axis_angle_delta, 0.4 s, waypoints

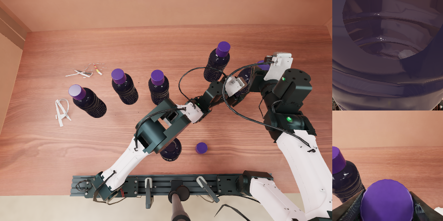R 379 -286 241, 91 -8 -40, -9 -100 0, 46. L 390 -280 78, 43 -89 -17, -90 -44 1, 75. Camera 58 28 787, 31 1 -95, -2 -100 -2

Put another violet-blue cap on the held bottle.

right position: 0.5 0.0 0.4; rotation: 0.52 0.55 -0.65 0.3; gripper: 4.0
left rotation: 0.69 0.14 -0.71 0.4; gripper: 6.9
